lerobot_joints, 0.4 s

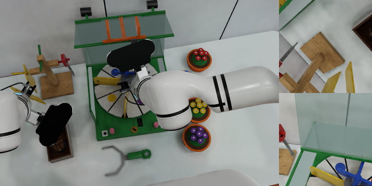R joints 73 104 -155 -80 30 64 89, 454 -8 127, 60 12 -79, 21 -98 1, 0. L joints -59 -72 168 96 -33 -59 33, 455 277 129, 57 18 -80, -68 64 -34, 3. Camera 103 35 782, 42 -8 -90, -19 -98 0
{"right_j1.pos": 72.7, "right_j2.pos": 103.8, "right_j3.pos": -154.9, "right_j4.pos": -80.0, "right_j5.pos": 29.7, "right_j6.pos": 63.8, "right_j7.pos": 88.6, "right_grip.pos": 0, "left_j1.pos": -59.2, "left_j2.pos": -71.5, "left_j3.pos": 167.6, "left_j4.pos": 96.2, "left_j5.pos": -33.1, "left_j6.pos": -58.6, "left_j7.pos": 33.0, "left_grip.pos": 4}

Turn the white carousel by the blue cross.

{"right_j1.pos": 73.9, "right_j2.pos": 105.2, "right_j3.pos": -154.3, "right_j4.pos": -77.9, "right_j5.pos": 30.4, "right_j6.pos": 63.3, "right_j7.pos": 88.0, "right_grip.pos": 0, "left_j1.pos": -49.3, "left_j2.pos": -70.3, "left_j3.pos": 167.5, "left_j4.pos": 90.6, "left_j5.pos": -19.0, "left_j6.pos": -46.6, "left_j7.pos": 47.1, "left_grip.pos": 0}
